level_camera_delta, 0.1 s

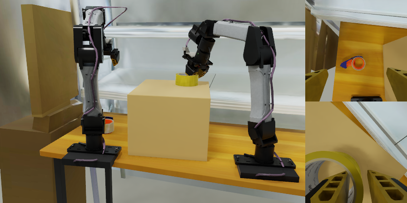R 185 192 1259, -25 90 37, 83 0 55, 29. L -223 137 1300, 7 87 49, 99 1 -16, 94. Camera 461, 0 24 97, 100 -1 0

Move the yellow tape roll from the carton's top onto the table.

R500498500501500501490
